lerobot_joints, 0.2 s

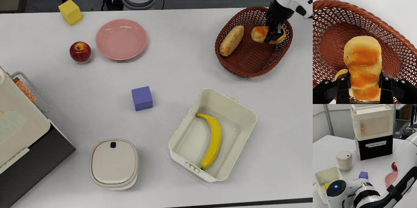R joints 22 24 31 -96 -14 117 -29, 438 490 109, 0 0 -100, 100 -8 0, 46. Camera 1068 88 858, -42 1 -91, -2 100 2
{"j1.pos": 22.0, "j2.pos": 24.0, "j3.pos": 30.9, "j4.pos": -96.0, "j5.pos": -14.1, "j6.pos": 116.5, "j7.pos": -28.6, "grip.pos": 52}

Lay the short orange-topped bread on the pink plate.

{"j1.pos": 19.2, "j2.pos": 18.5, "j3.pos": 30.4, "j4.pos": -102.4, "j5.pos": -11.2, "j6.pos": 118.4, "j7.pos": -24.8, "grip.pos": 5}
